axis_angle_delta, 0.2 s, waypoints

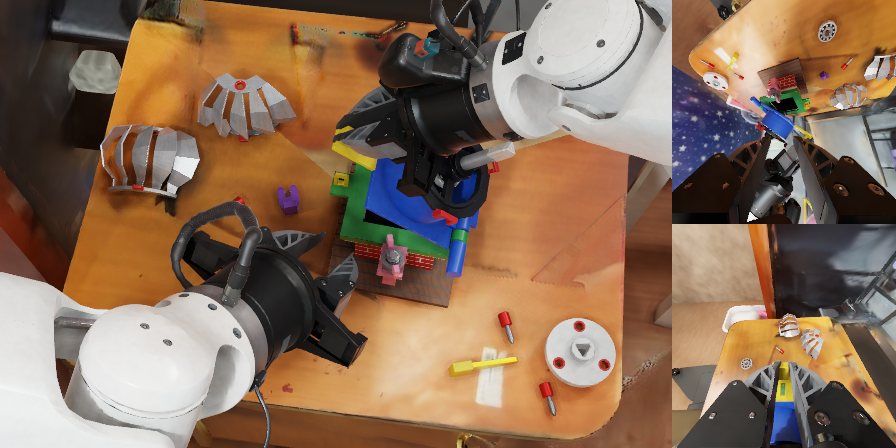R 485 -6 197, 17 71 -68, 97 -22 0, 12. L 365 16 230, 62 -44 -65, 57 82 -1, 29. Camera 95 19 924, 39 -1 -92, -2 -100 0

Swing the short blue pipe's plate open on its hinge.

right position: -0.3 -1.3 1.3; rotation: 0.97 -0.23 0.00 6.7; gripper: 0.0
left position: 0.0 0.0 0.0; gripper: 3.0
